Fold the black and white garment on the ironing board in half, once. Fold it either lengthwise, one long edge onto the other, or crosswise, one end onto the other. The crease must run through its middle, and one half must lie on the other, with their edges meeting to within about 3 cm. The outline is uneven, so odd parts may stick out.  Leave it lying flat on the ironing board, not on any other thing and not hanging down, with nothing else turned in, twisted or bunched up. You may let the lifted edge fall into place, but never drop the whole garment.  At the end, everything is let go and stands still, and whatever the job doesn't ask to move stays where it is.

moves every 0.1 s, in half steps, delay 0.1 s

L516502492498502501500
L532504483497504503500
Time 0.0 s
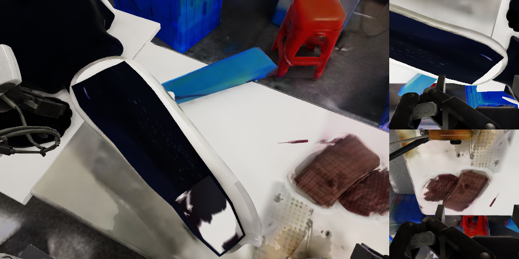C559 R579637263521588542411499546089e495593138 L418636349520588544411497546089e363593208

L565508468492508507491
L594510452488512508491
L627516437482514510485
L648518430478516511492
L659520426477518512486
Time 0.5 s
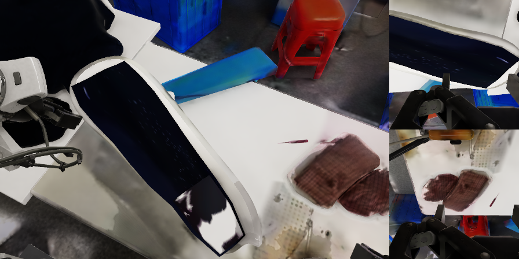C559 R579637263521588542411499546089e495593138 L433639340518590539416494554071e362590211

L665520426475518514492
L665526426475518514486
L667528426473518515492
L668534428473518515486
L668536428472518518492
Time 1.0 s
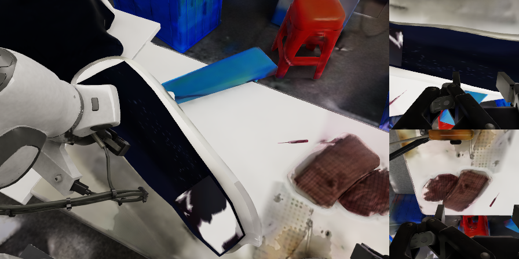C559 R579637263521588542411499546089e495593138 L458644327515595528423494564054e365581222

L668542428472518518486
L668546428472518518492
L667552426472518518491
L667556426471518516500
L654554432473516515500
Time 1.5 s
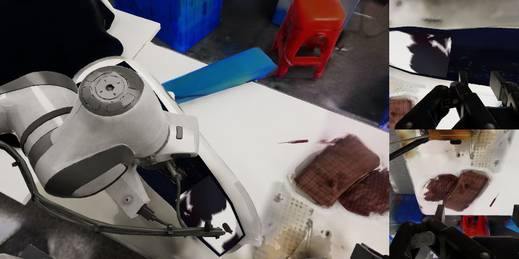C559 R579637263521588542411499546089e495593138 L488654312507599513434495575036e382569241

L644552438475514514500
L618542450479510513500
L599534461483508512500
L570522477489506510500
L550512486494504506500
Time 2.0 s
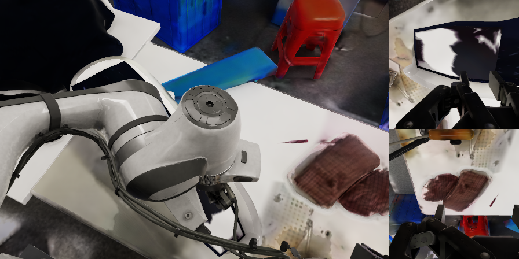C559 R579637263521588542411499546089e495593138 L507663302502600501441500581036e397566256

L531502492497502505500
L520496496
L512492498
L508492497
L506492498
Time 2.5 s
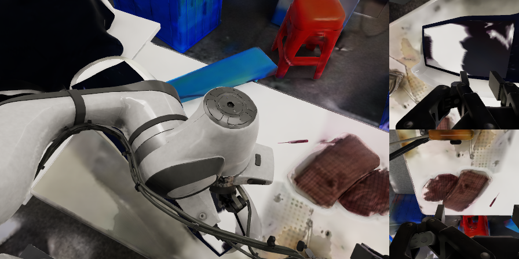C559 R579637263521588542411499546089e495593138 L511664302502600499442502582036e401566261

L506492498
L508494497
L506496500
L504500501
hold
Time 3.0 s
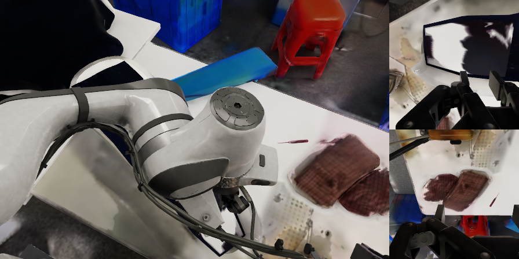C559 R579637263521588542411499546089e495593138 L511663301500600500442500581036e402566261

hold
hold
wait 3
L503506484
L511514469
L521532442
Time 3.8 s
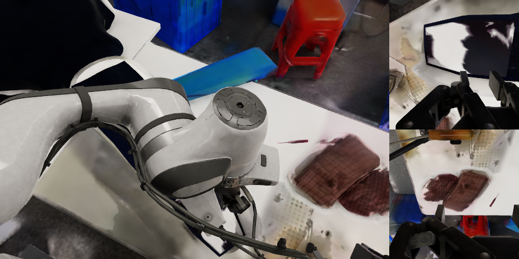C559 R579637263521588542411499546089e495593138 L512664300500600500442500581036e403566262

L527548424
L536576412
L539598407
L532606426
L526604445
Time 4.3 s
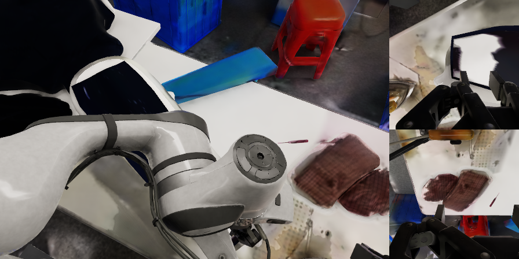C559 R579637263521588542411499546089e495593138 L518675284498600500442499582036e408567264

L518588471
L512572485
L507554496
L505540496
L503530497
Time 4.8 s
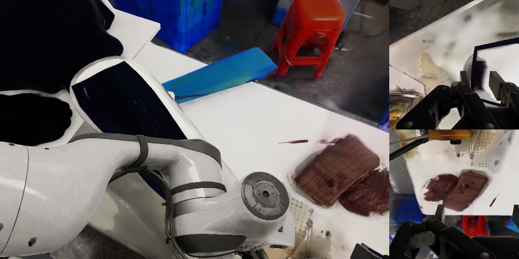C559 R579637263521588542411499546089e495593138 L520687280498600499442499582036e414569268

L501522497
L499516498
L500514500
L500512500501500496464
L500510500501500496464
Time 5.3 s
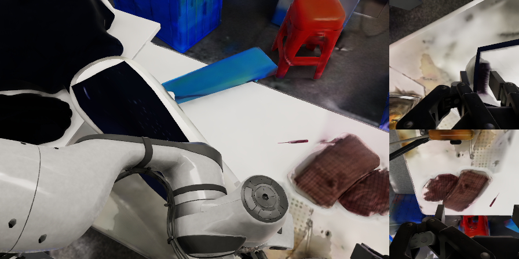C559 R579637263521588542411499546089e495593138 L520689280498600499442499582032e415569269

L500510500501500496468
L500510500501500496477
L498510501501500496487
L496508499501498497491
L496506499501498497491
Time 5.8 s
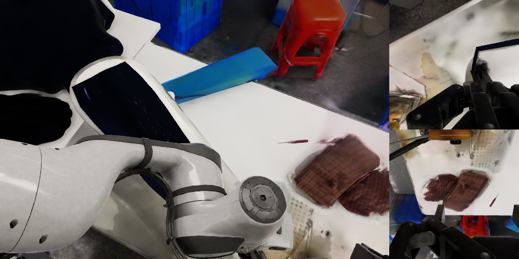C559 R579637263521588542411499546089e495593138 L520689280499600499442500582009e415569269

L496506499500500500491
L494506500
L494506500
L494506500
L494506500
L494490502
L494476502
L492450503
L493424504
L485388513
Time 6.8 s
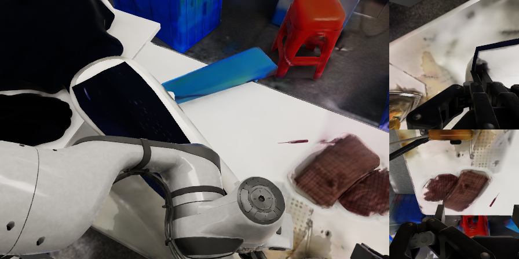C559 R579637263521588542411499546089e495593138 L521688280500600500442500581009e413569268

L478360522
L460338545
L447328562
L433330577
L426334583
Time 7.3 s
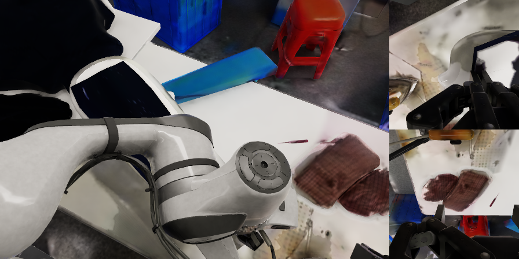C559 R579637263521588542411499546089e495593138 L516664289500600502440498580009e404566261

L423342586494504500491
L423348585494504500491
L424352582494506500491
L426354581491506499491
L426354581491506499491
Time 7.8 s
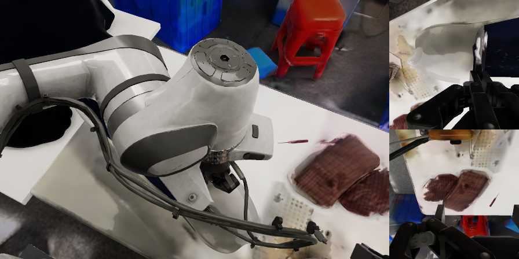C559 R579637263521588542411499546089e495593138 L502639309499600504439497580009e395566255

L426354581491506499491
L426356583492508501491
L425358586492508501491
L422364595494508502491
L418372603494508502491
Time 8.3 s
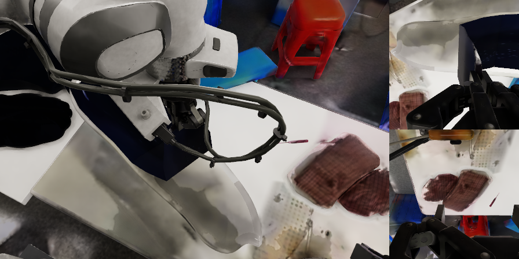C559 R579637263521588542411499546089e495593138 L488616327501600502439499579009e392565257

L416392614494508502491
L414408621492510503491
L419436617492510503491
L427456610492510503491
L442472586495510504491
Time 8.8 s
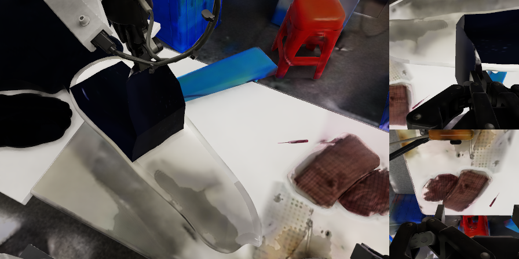C559 R579637263521588542411499546089e495593138 L471603350501600502439499579009e394565263

L453480568495510504491
L468480542494510502491
L475480527496508501491
L484478509496508501491
L490476501496508501491
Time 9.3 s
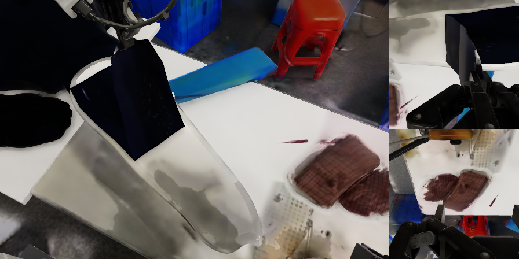C559 R579637263521588542411499546089e495593138 L465604360500600501439499579009e396566268

L492474496496508501491
L492476494496508501491
L492476494496508501491
L492476494496508501491
L492480496496508501491
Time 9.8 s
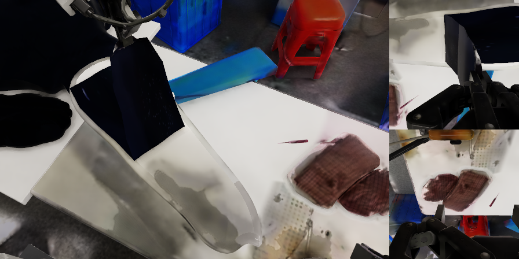C559 R579637263521588542411499546089e495593138 L465602360500600501440499580009e396566269

L495486497
L497494499
hold
hold
hold
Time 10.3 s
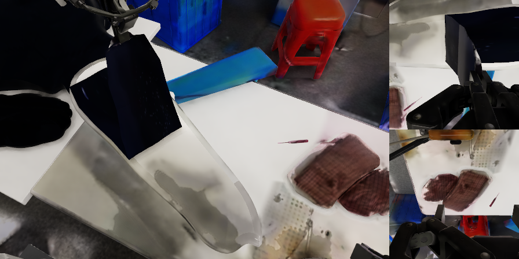C559 R579637263521588542411499546089e495593138 L464600360499600500442500582009e397566270

hold
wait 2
L492508509
L484516520
L466532545
L454548564
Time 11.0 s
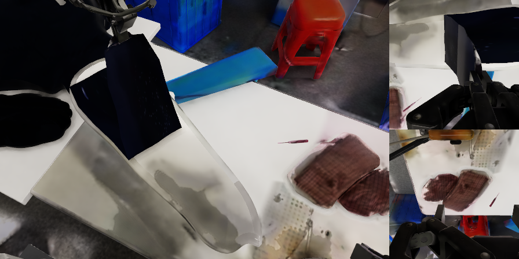C559 R579637263521588542411499546089e495593138 L463601362499600499442500581009e397566270

L442576585
L435598597
L434618600
L433628598
L437632595
